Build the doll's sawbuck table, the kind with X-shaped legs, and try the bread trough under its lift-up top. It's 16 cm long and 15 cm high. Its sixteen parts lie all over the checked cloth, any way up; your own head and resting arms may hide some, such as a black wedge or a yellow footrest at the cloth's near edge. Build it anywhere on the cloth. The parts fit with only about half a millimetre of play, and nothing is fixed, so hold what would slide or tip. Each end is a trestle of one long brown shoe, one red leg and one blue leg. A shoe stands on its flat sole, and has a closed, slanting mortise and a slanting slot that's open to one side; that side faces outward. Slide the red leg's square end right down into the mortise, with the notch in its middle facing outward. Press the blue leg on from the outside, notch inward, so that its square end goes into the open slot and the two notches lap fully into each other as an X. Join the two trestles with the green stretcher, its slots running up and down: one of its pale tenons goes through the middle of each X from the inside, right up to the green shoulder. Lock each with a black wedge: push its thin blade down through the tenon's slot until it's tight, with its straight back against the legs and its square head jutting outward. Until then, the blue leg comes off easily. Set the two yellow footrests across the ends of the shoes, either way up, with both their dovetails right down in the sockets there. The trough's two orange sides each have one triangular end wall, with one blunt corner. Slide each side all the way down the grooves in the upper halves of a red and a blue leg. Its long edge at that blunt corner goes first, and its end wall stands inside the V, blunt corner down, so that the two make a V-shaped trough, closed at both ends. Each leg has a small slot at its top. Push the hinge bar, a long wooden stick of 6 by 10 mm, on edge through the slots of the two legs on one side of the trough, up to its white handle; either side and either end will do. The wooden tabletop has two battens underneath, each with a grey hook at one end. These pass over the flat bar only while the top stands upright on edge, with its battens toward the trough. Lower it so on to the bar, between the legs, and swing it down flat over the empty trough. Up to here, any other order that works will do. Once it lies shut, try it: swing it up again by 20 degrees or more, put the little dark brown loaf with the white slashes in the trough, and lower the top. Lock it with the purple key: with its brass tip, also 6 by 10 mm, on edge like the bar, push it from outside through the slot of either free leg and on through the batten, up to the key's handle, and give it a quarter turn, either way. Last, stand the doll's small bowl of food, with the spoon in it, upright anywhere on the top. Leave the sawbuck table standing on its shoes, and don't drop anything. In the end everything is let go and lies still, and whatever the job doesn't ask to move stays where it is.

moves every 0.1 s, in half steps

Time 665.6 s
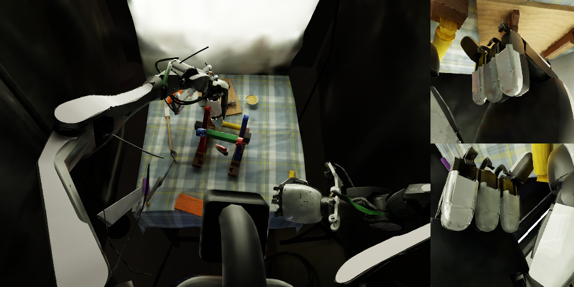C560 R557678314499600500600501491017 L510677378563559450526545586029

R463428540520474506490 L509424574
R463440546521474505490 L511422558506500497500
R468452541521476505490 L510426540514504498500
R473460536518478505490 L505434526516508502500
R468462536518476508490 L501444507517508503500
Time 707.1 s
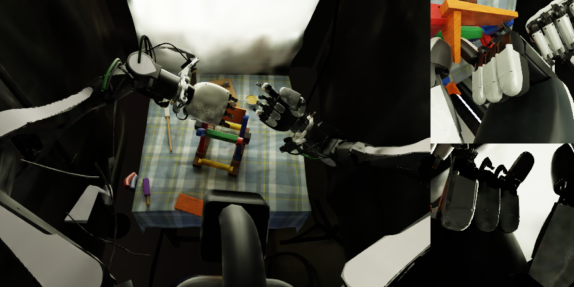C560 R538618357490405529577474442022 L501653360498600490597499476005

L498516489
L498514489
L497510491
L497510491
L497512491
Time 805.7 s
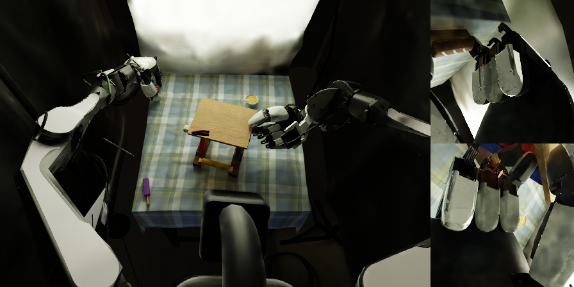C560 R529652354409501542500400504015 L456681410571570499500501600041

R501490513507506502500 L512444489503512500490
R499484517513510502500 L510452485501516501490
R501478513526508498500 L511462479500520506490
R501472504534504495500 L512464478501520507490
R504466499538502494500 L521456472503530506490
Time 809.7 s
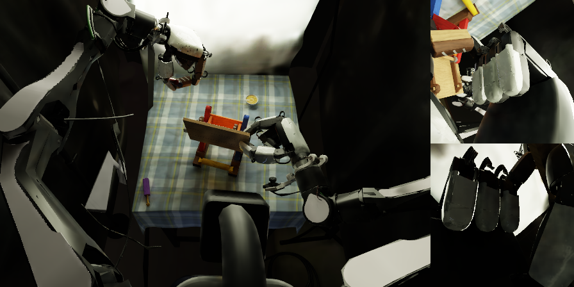C560 R523640337406481527473499404015 L484638378519577439591510541041

R504504504
R505502506
R507500507
R507500507
R507500507
R507500507
R507500507
R504498504
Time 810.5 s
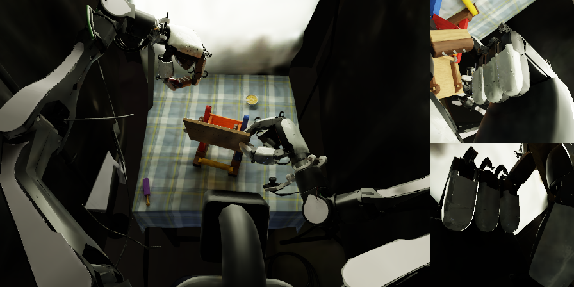C560 R523641338406481527473500404015 L484638378519577439591510541041

hold
hold
L504480496500502500490
L510462490
L529482475501516501490
L544512459500528503490
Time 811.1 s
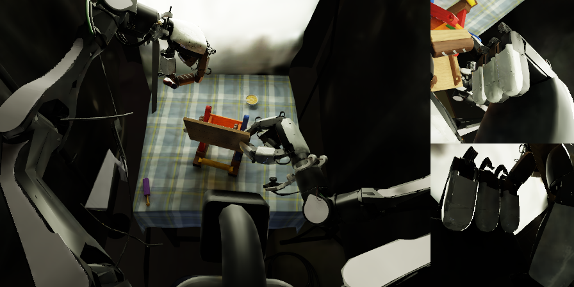C560 R523641338406481527473501404015 L487634375515577438593510535041

L540524457497528506490
L540526457498530504490
L542532457498536504490
L547534453497540506490
L547536453497540506490
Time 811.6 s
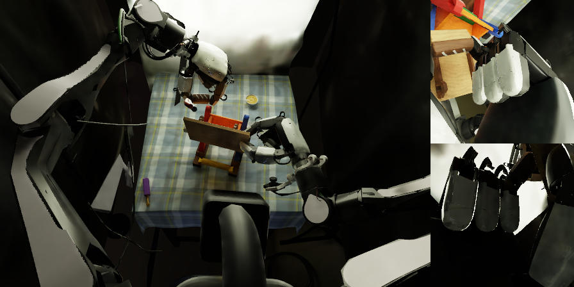C560 R523641338406481527473501404015 L497642365492577437599515507041

L531520474497524503490
L526518475497518503490
L526520475499518501490
L523518475499518501490
L522516477499516501490
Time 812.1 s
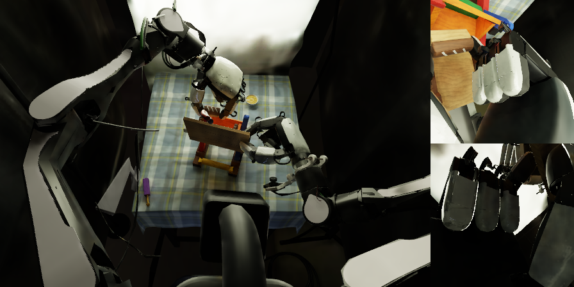C560 R523641338406481527473501404015 L503647359480576438598517490041

L519510482499512501490
L513510488499508501490
L510512490500506500490
L509512492500506500490
L509510492500506500490
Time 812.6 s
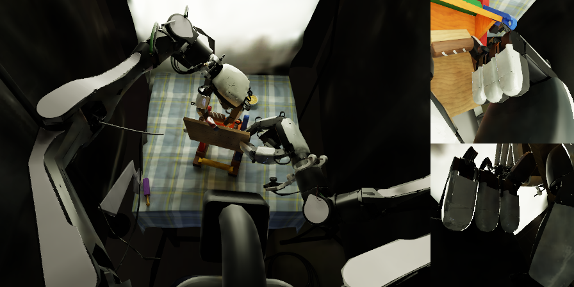C560 R523641338406481527473501404015 L506649356476576439597517483041

L509510492
L509510492500504500490
L504506493
hold
hold
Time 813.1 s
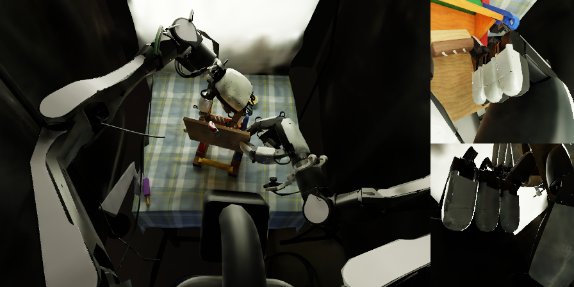C560 R523641338406481527473501404015 L507651355474576440596518480041

hold
hold
L501508501
L500514500
L500518500
L500516500
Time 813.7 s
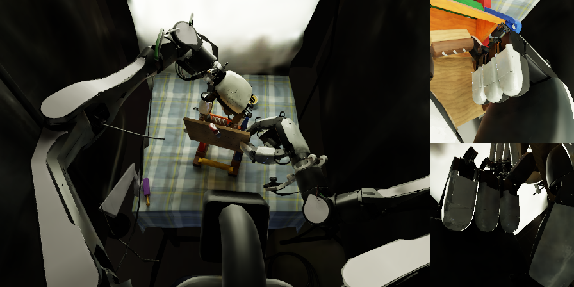C560 R523641338406481527473501404015 L508653354474576440596517480041

L503514500
L503514500
L503512500
L500506500
hold
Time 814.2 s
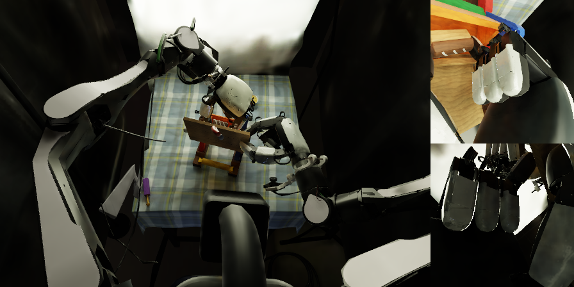C560 R523641338406481527473501404014 L508656354474576440596517480041

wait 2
L499500501501498501516
L499500501500500500516
L499502501500500500513
L500502500500500500508
L500500500500500500506
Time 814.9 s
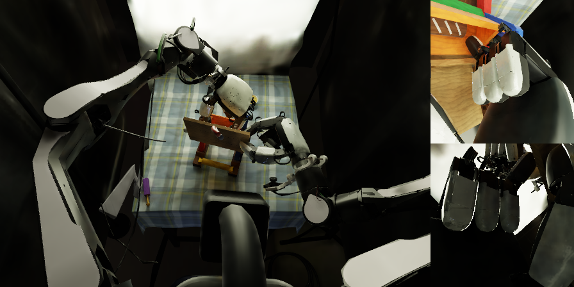C560 R523641338406481527473501404014 L508656354474576440597517480046

L499500501500500500505
L499500501500500500505
L497500500500500500505
L499500501500500500505
L500500500500500500505
L500500500501500501505
L499500501501500501505
L504480519500498500505
L509460533500498500505
L515432551504496499505
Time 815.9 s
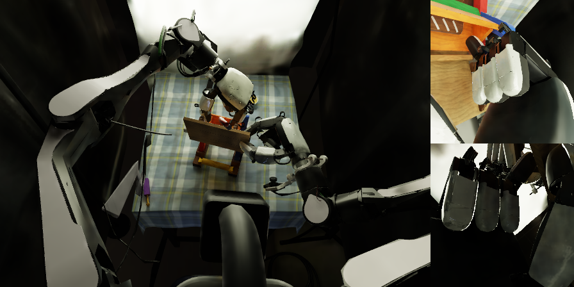C560 R523641338406481527473501404014 L508653357474576440596518481047

L518414557507496499505
L498430532511494498505
L474454505513494496500
L454470491513494496500
L445472494514490498500
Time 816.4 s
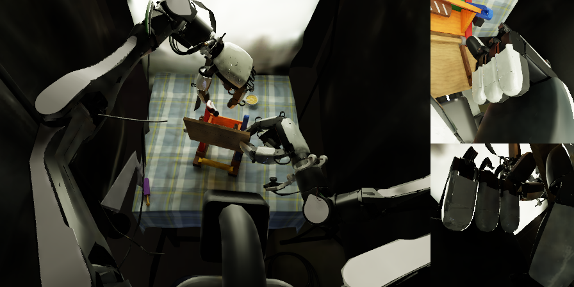C560 R523641338406481527473501404014 L506637363479582446598516488047

L441480492516488496500
L440488488517490495500
L435496487519490496500
L433498487519488496500
L427500484520486495500
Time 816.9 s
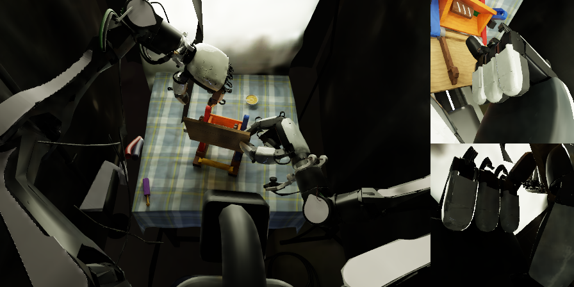C560 R523641338406481527473501404014 L493634360487590458599513498047

L420500482521486494500
L419502480521484494500
L419504480521484494500
L417504479521484494500
L416506478521484494500
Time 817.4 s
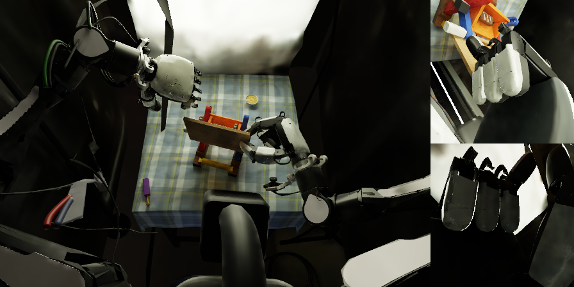C560 R523641338406481527473501404014 L476634356496597475599507510047

L442504485513488496500
L451510486509490497500
L455512487511494498500
L454516483509492497500
L457516486506492497500
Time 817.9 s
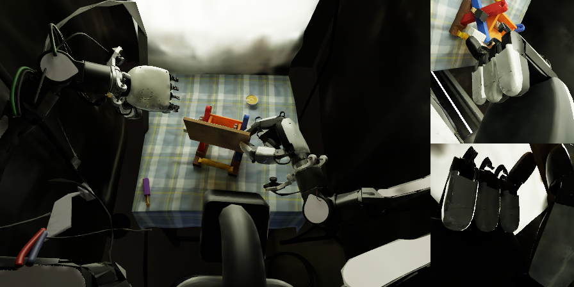C560 R523641338406481527473501404014 L465637353499599485599503517047

L465512489506494497500
L476506492503494497500
L483510494
L487512495
L487514495503498500500
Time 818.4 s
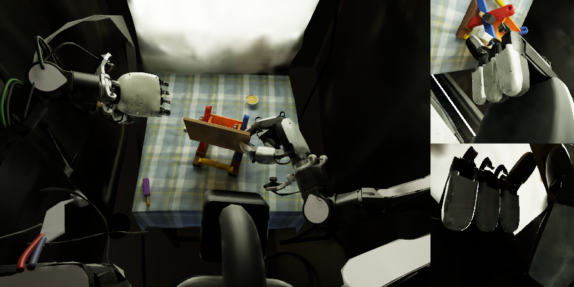C560 R523641338406481527473501404014 L460639352501599488598501519047

L489512497
L489514494501496499500
L489512494
L490508495
L496502498
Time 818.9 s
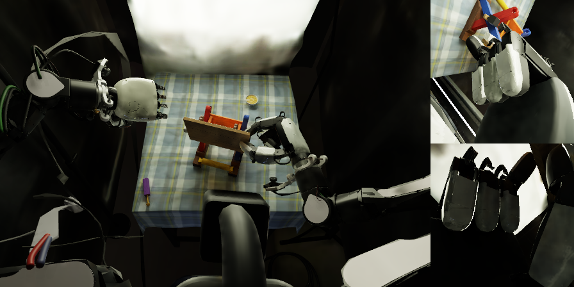C560 R523641338406481527473501404014 L458641351502599490598500521047

hold
hold
R499504499504500499500
R500506497510500496500
R502508496513502493500
R500512494513502493500
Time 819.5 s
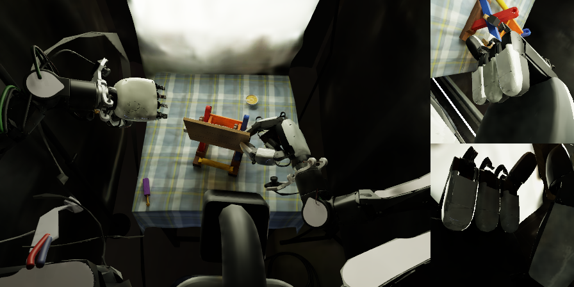C560 R524641337405483526472509404014 L458641351502599490598500521047

R499512496513500496500
R499514496513500496500
R500508500499500499500
R501500504484500507500
R502494511473500509500
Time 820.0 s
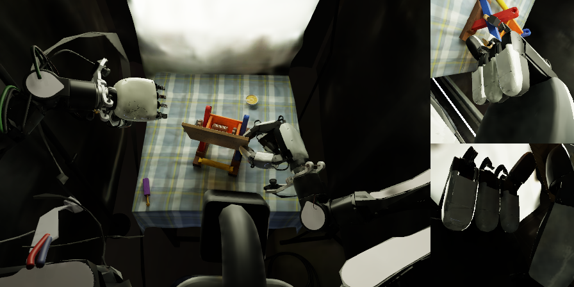C560 R523644337405483526473507404014 L458641351502599490598500521047

R505486517469500510500
R506484519464500512500
R509484522466500510500
R512484524467502512500
R512484527468502513500
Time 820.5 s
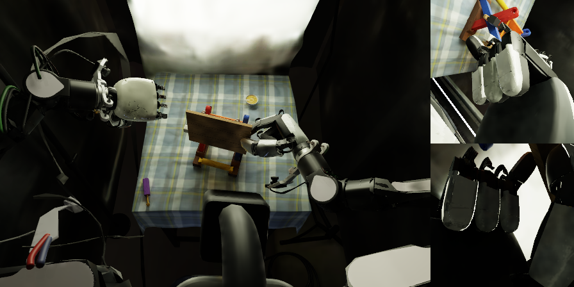C560 R524643340406484531473475407014 L458641351502599490598500521047

R509486527468502513500
R510488529467502512500
R508486523476500512500
R504482521484500512500
R505492517484500507500
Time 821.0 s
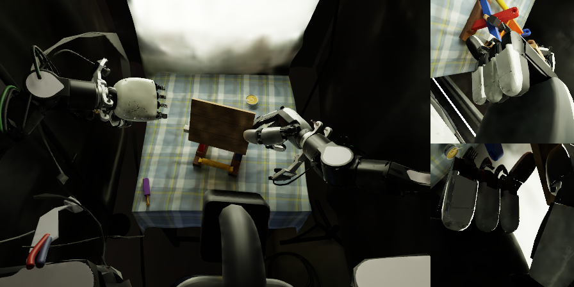C560 R526643344407486535476450417014 L458641351502599490598500521047

R501494516483502508500
R500494514484502509500
R498494513484500509500
R500496514483500508500
R499496517484500509500
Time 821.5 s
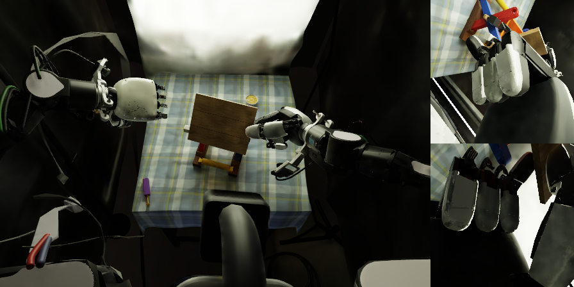C560 R527644347408488538479435427014 L458641351502599490598500521047

R499496517484500509500
R500498514483500508500
R500498514483502508500
R499498517483502508500
R501500516483502508500
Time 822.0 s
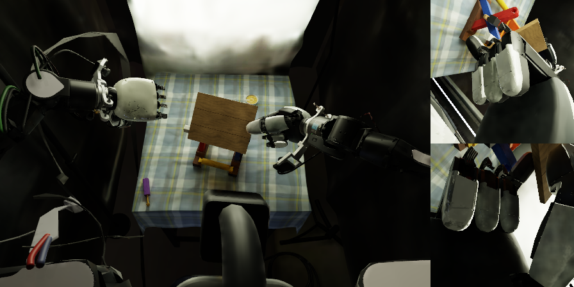C560 R527644349409489540483423439014 L458641351502599490598500521047

R501500516483502508500
R500502514484502507500
R500504514483502505500
R501508516474502508500
R501510518467502512500
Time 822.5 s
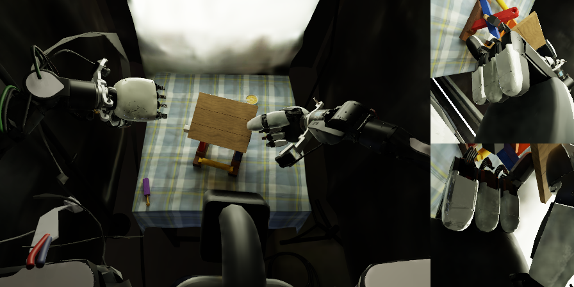C560 R528646350410491542488411455014 L458641351502599490598500521047

R502514520464502512500
R502518520463502510500
R501514516477502505500
R501514513480502505500
R500514508474500508500
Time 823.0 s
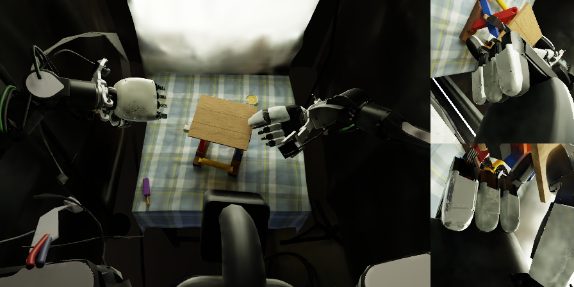C560 R529648353410495544495403478014 L458641351502599490598500521047

R500512508481500504500
R500512508483500502500
R497512506479500506500
R498512507479500506500
R497512506483500505500
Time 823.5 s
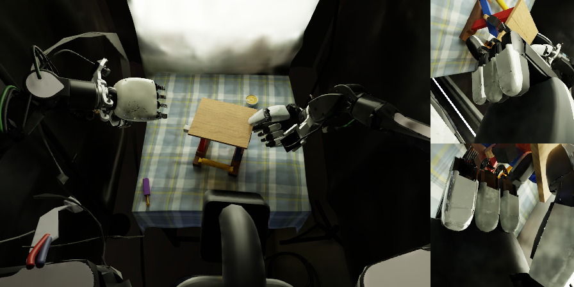C560 R529651354410498544499400494014 L458641351502599490598500521047

R498510504486500502500
R497510503486500502500
R499506501491500503500
R499504501
hold
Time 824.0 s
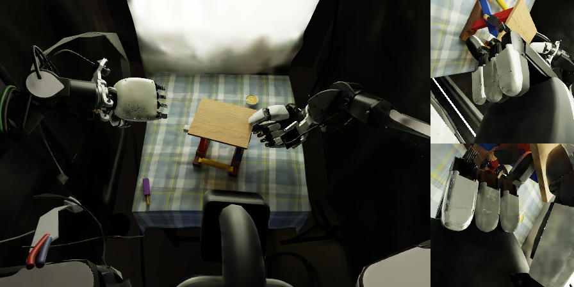C560 R529652355411499545501400501014 L458641351502599490598500521047

hold
hold
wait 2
L499482493500500500486
L499464487500500500486
L501488477506502500491
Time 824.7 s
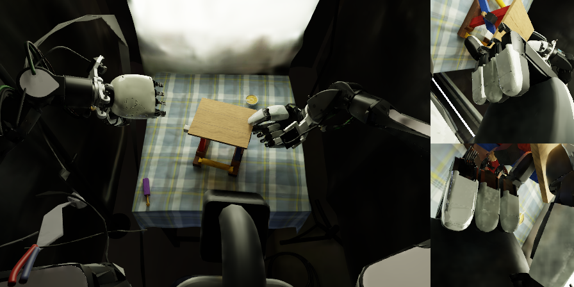C560 R529652355410499544501400501014 L458638350503599488597500522041

L500524465507502502495
L495546450
L495544450
L496538457
L497534462497496500500
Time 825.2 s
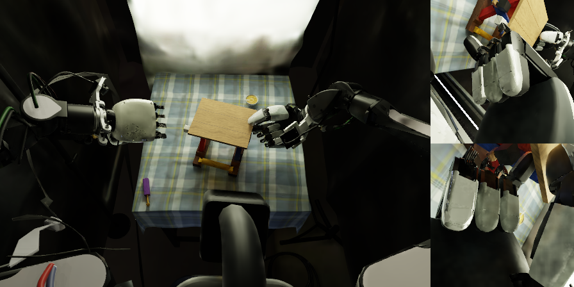C560 R529652355410499544501400502014 L458646341501600494598500519038

L498530466
L500532465496494498500
L501532466496496498500
L501532463493494498500
L503532465496496498500
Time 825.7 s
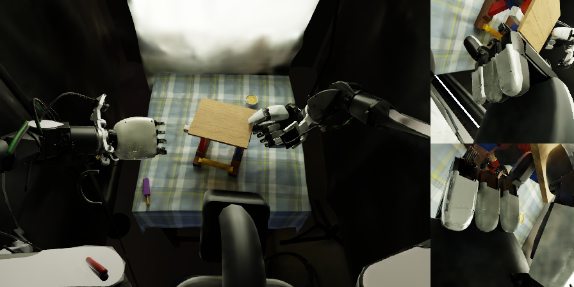C560 R529652355410499544501400502014 L457653335500600497598500521038

L504534463494498497500
L504536463494498497500
L505534465
L507534463494498497500
L507534466497498497500
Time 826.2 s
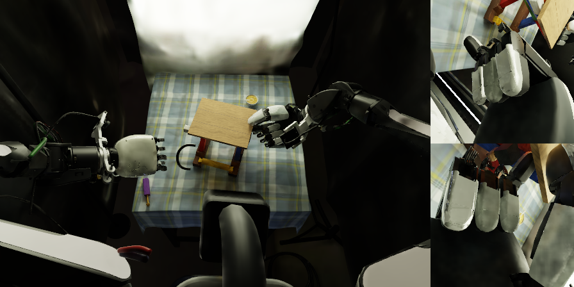C560 R529652355410499544501400502014 L457660329500600498598501521038

L505540462
L506544456497498497500
L508532468496498496500
L508528471494496497500
L505526476
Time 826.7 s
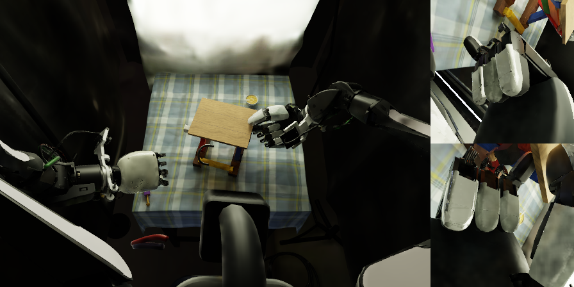C560 R529652355410499544501400502014 L457667322500600500598500522038

L504528472499498499500
L504522477
L505518485
L502516490
L502518490
